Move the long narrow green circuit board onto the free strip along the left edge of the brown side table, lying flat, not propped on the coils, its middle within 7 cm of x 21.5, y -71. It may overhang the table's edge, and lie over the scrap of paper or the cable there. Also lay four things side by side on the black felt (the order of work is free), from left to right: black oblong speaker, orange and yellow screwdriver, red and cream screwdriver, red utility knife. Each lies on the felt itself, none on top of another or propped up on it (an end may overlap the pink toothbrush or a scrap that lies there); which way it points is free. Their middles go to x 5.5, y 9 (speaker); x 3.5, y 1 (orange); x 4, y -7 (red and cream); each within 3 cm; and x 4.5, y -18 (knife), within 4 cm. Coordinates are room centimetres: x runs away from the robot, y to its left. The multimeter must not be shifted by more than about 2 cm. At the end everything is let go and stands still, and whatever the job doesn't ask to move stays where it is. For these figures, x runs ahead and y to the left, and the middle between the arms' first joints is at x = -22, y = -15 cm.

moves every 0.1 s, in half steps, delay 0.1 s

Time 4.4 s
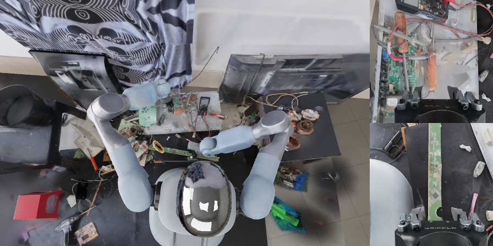C572 R510826301470595505517500599060e605700311 L482804371516599500507499400049e422674317

hold
hold
hold
hold
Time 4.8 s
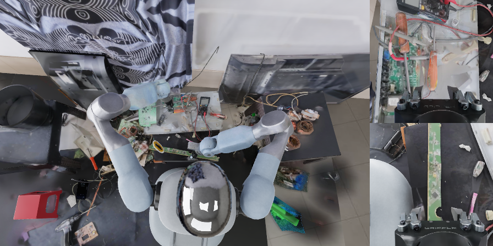C572 R510826301470595506517500599060e604701312 L482803371516599500507499400049e423675318

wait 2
R486510503 L513512503500504502500
R473522507 L526526504500508502500
R462530505e439506528 L532540502498510500500
R465530507e435500527 L527542499498508500500
R476526510 L523536500e537514517
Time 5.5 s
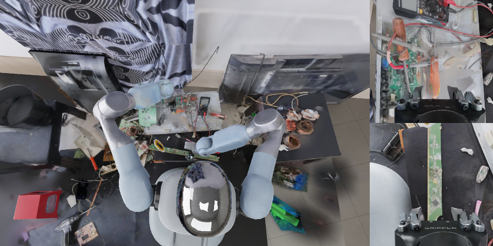C572 R504831303469595505517500599060e598702314 L488808373515599500502499400049e428676320

R489516507 L514522497e528502512
R493512498 L501522496
R495510497e479496507 L500524498500502502500
R495510495e477494508 L505526495
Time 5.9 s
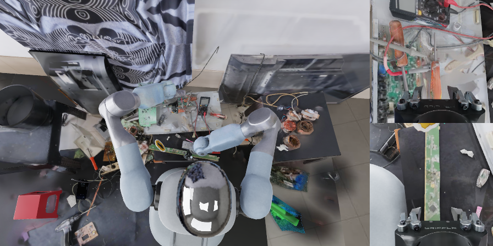C572 R502834303470595506517500599060e593703316 L490812374515599500500500400049e432678322

R500504500 L502522493
R500504500 L501518496
R500504500 L501518496
R500506498 L500520494e516504506
